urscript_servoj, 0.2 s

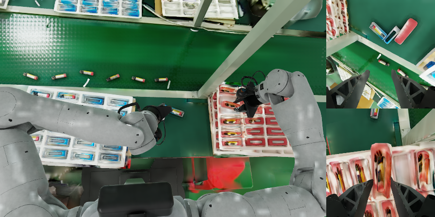R joints -9 -6 4 -89 9 14 84, 360 -432 185, 0 15 -99, 98 -19 -3, 32. L joints 6 -65 7 -127 34 37 -70, 342 -93 215, 50 -34 -79, -20 85 -49, 43. Camera 132 2 971, 26 -14 -95, -4 -99 14
servoj([-0.1532, -0.1057, 0.0741, -1.5576, 0.1546, 0.2474, 1.4738]) # right
rq_move(155) # right
servoj([0.1123, -1.1329, 0.1141, -2.2175, 0.5882, 0.6526, -1.2150]) # left
rq_move(123) # left

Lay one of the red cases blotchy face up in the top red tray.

servoj([-0.1657, -0.0981, 0.0528, -1.5885, 0.0348, 0.1525, 1.4210]) # right
rq_move(188) # right
servoj([0.1114, -1.1327, 0.1153, -2.2184, 0.5835, 0.6546, -1.2113]) # left
rq_move(118) # left
